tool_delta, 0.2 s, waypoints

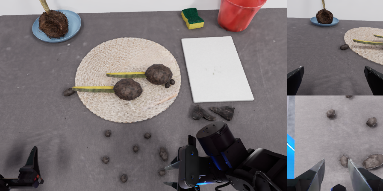R 63 558 113, -66 75 5, 11 3 99, 34. L -303 489 152, 2 24 97, 100 -6 -1, 92. Camera 602, 0 84 54, 100 0 0

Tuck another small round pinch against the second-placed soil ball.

R500506498496500500501 L500500500
